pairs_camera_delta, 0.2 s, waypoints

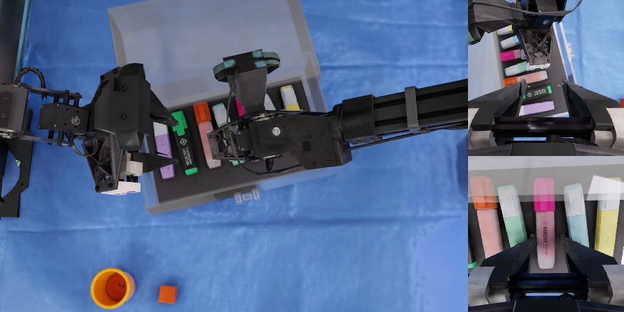R 34 -36 783, -3 -7 100, 97 -23 1, 33. L -88 -20 628, 69 14 71, 2 98 -20, 47. Camera 782, -3 -24 -97

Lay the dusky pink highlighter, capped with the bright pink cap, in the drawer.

R: position x=-9 y=-13 z=-74 rotation rx=+0.4 ry=-0.1 rz=-0.2 grip=-1 | L: position x=+0 y=+0 z=+0 rotation rx=-0.1 ry=-0.1 rz=+0.0 grip=+1
